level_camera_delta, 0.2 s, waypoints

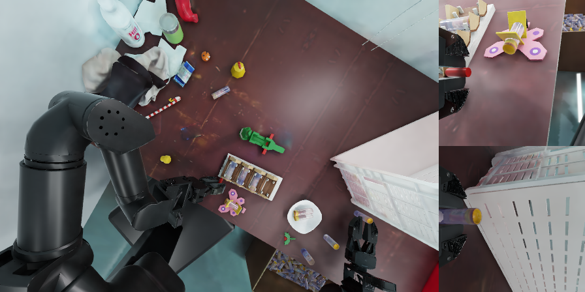R 564 731 -334, 26 25 93, 96 0 -27, 22. L -5 745 -190, 63 78 -5, -72 60 35, 13. Camera 778, 0 100 -5, 100 0 0

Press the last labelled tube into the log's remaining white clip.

R500480500500501500489 L498501500500500501487
